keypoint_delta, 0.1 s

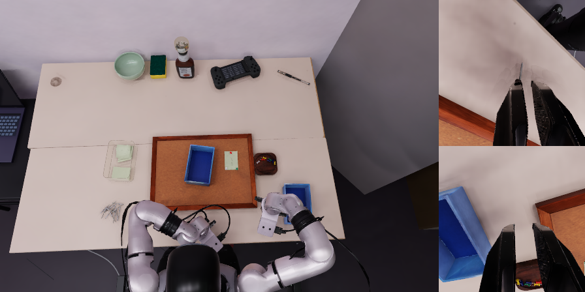R 171 1029 155, 1 100 0, -96 1 27, 16. L -57 1099 90, -1 100 -1, -74 -2 -68, 8. Camera 1130, 1 94 35, 100 -1 0

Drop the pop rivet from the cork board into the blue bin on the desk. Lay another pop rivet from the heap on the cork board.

R492501499497500503505500498 L489495502504499501496499497
